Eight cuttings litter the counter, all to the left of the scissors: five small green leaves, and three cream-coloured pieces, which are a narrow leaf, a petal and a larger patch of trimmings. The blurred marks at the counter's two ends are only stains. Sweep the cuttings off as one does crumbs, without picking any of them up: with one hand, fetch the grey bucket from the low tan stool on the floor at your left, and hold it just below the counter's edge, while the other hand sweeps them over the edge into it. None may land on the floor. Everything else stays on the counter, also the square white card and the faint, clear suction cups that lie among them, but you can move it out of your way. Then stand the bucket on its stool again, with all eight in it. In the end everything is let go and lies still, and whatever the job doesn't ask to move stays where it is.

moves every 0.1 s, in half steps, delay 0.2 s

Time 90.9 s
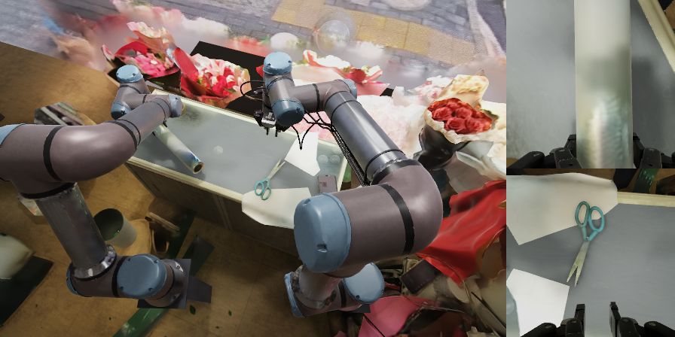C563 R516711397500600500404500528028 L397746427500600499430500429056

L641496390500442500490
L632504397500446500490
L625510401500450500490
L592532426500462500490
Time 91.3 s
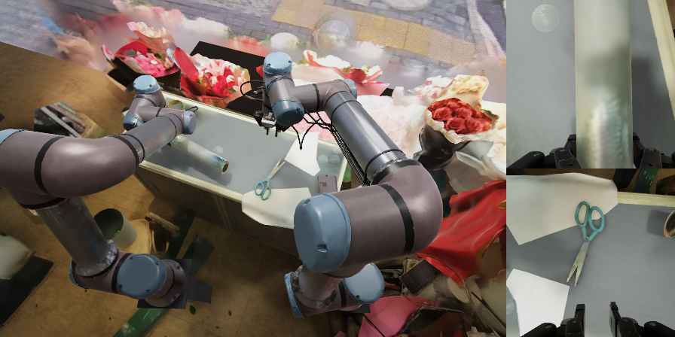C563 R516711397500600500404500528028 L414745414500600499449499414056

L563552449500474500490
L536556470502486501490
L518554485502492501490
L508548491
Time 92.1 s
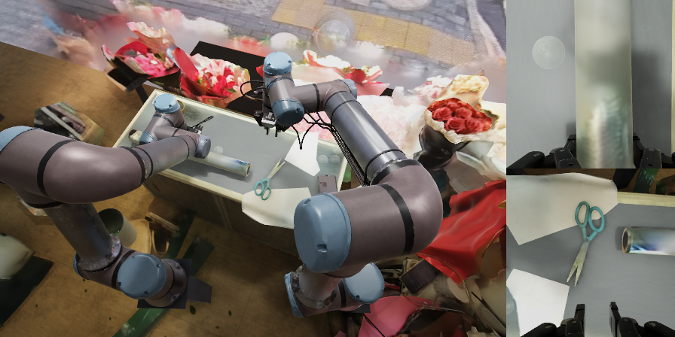C563 R516711397500600500404500528028 L428755403500600500467500406056

L501506498
L501504498
hold
hold
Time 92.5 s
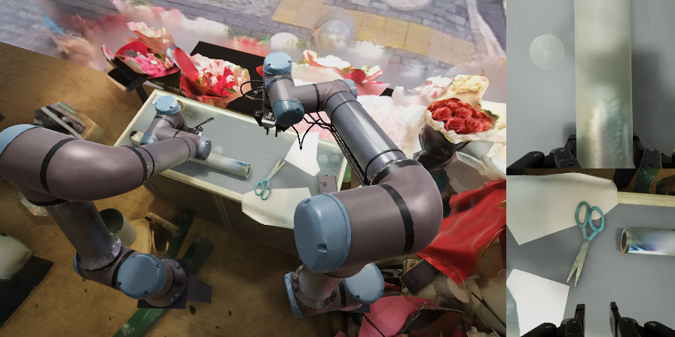C563 R516711397500600500404500528028 L428756403500600500467500406056

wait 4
L499500502500500500524
L499498502500500500524
L499498502500500500524
L499498502501500498524
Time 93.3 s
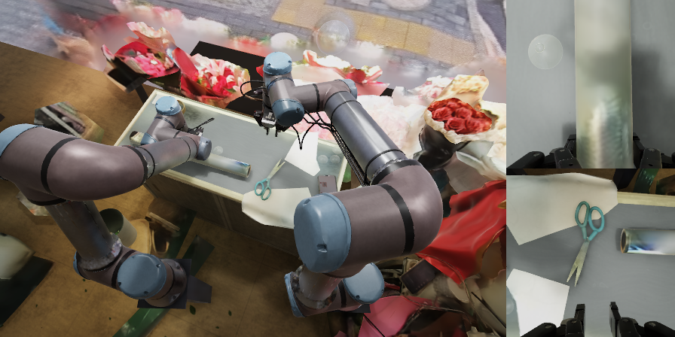C563 R516711397500600500404500528028 L428756403500600500467500406056

L499488502501500498518
L499478502
L500450500
L500424500
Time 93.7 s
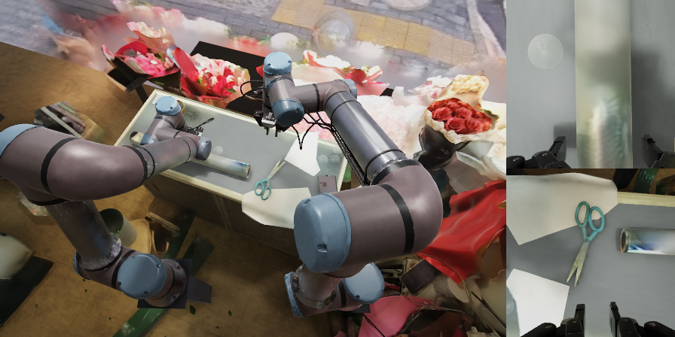C563 R516711397500600500404500528028 L428756403500600500467500406080

L500390500
L500362500
L500346500
L500340500
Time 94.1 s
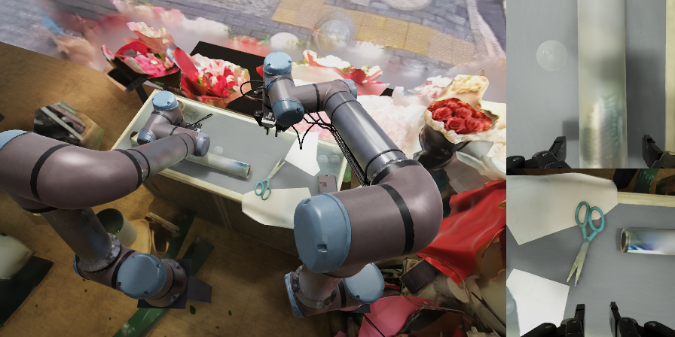C563 R516711397500600500404500528028 L428746403500600500467500406080

L500354500
L498370499
L499398497
L499424497
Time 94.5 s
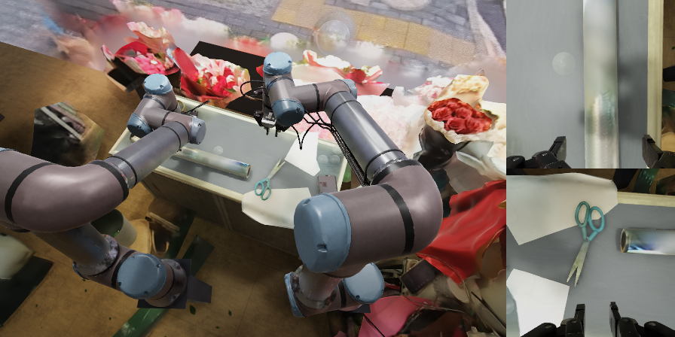C563 R516711397500600500404500528028 L428730403500600500467500406080

L501450498
L500470500
L500482500
L500490500
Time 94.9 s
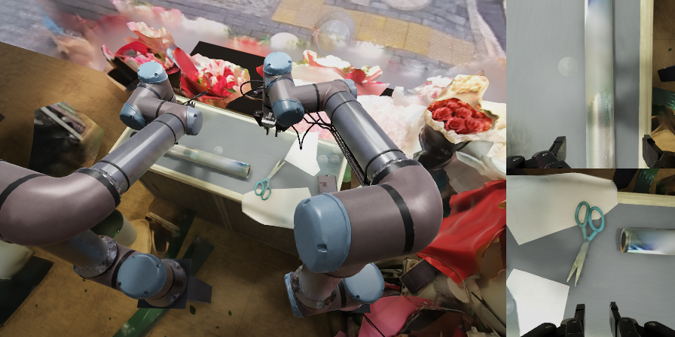C563 R516711397500600500404500528028 L428720403500600500467500406080

L500494500
L500496500
hold
hold
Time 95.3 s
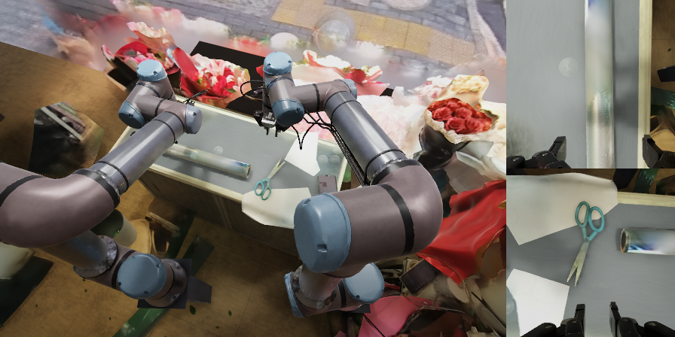C563 R516711397500600500404500528028 L428719403500600500467500406080

hold
hold
hold
hold
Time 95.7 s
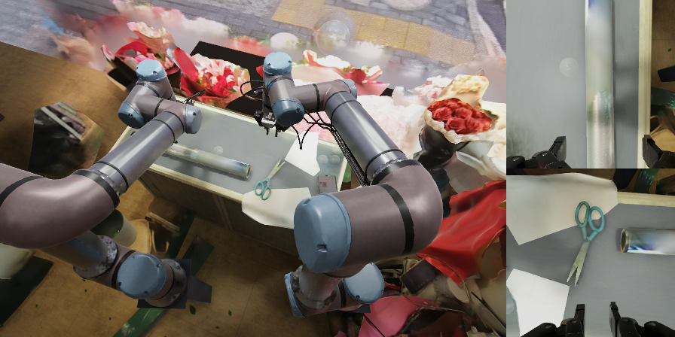C563 R516711397500600500404500528028 L428719403500600500467500406080

hold
hold
hold
hold
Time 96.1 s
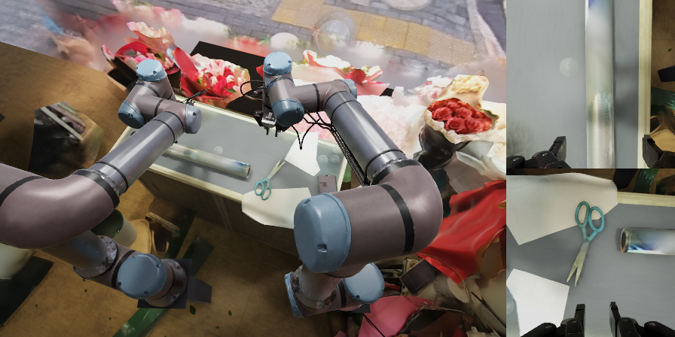C563 R516711397500600500404500528028 L428719403500600500467500406080

hold
hold
hold
hold
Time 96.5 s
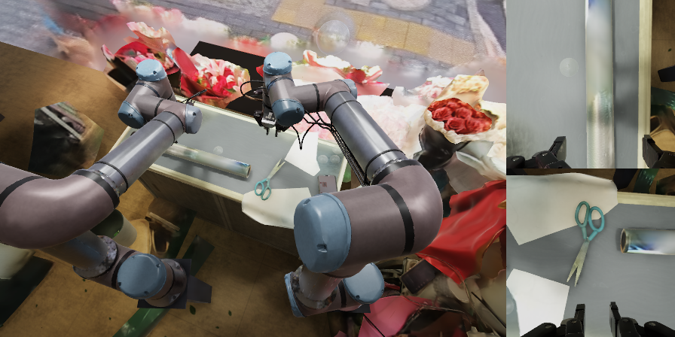C563 R516711397500600500404500528028 L428719403500600500467500406080

done
